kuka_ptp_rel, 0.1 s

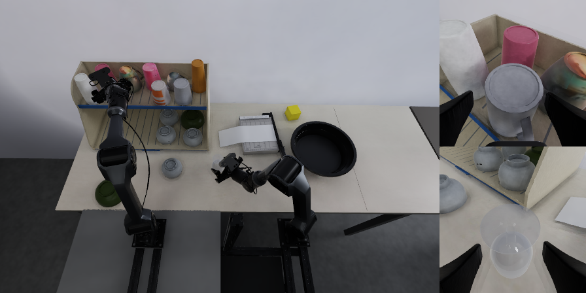R joints 51 115 -36 4 -44 -1, 301 8 50, 60 60 -53, 71 -70 0, 80. L joints 14 111 -102 35 35 -43, 539 488 307, 70 49 -53, 58 -82 0, 94. Camera -181 33 1017, 52 -2 -86, -1 -100 2

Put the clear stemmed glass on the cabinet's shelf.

R: PTP_REL {A1 -0.44, A2 -3.21, A3 1.70, A4 0.04, A5 2.10, A6 0.12}
R: GRIP(80.6)
L: PTP_REL {A1 -0.59, A2 -2.73, A3 3.29, A4 -0.46, A5 -0.50, A6 0.82}
L: GRIP(80.3)
